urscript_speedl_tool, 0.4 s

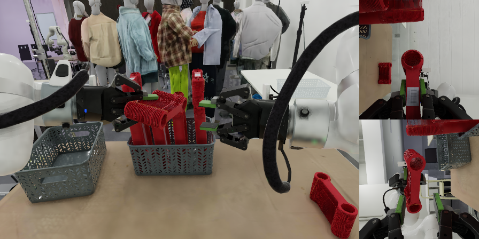R 44 195 429, -92 4 39, 4 100 0, 43. L -74 179 479, 91 18 37, 18 -98 1, 20. Camera 507, -2 42 91, 100 5 0

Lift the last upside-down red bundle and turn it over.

speedl(in_tool([0.045, 0.069, -0.118, -0.54, -0.10, -0.09]), a=5) # right
rq_move(119) # right
speedl(in_tool([0.004, 0.056, -0.018, 0.70, -0.05, 0.17]), a=5) # left
rq_move(255) # left
